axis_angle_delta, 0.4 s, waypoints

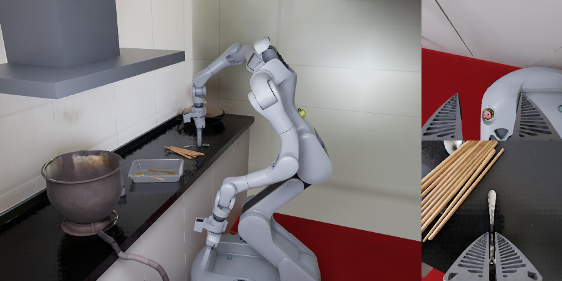R 398 -478 19, -1 0 -100, 32 -95 0, 9. L 230 233 -285, 26 1 -97, 0 -100 -1, 119. Base. Camera -44 1648 832, 16 -93 -34, -99 -17 0

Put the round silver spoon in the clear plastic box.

right position: 0.3 0.2 0.2; rotation: 0.41 -0.90 0.12 0.3; gripper: 0.0
left rotation: -0.21 -0.97 0.08 0.1
base: 0.0 0.0 0.0
